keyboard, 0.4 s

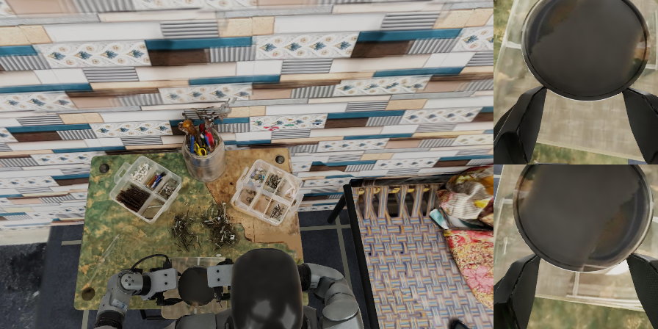R -69 1064 176, -65 75 -7, -11 -1 99, 64. L -170 1059 164, 66 75 6, 12 -2 -99, 60. Camera 1095, 1 89 45, 100 -1 0

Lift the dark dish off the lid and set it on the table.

R> d17 w2 x1 L> d18 r1 w2
